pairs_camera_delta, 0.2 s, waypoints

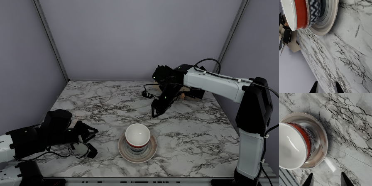R 80 101 674, -36 74 57, 59 -30 75, 38. L -203 180 623, 58 15 80, -55 80 26, 24. Camera 657, 1 -76 -65

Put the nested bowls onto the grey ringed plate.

R: position x=+0 y=-11 z=-12 rotation rx=+0.4 ry=-1.3 rz=+1.6 grip=+1 | L: position x=+0 y=+0 z=+0 grip=+1
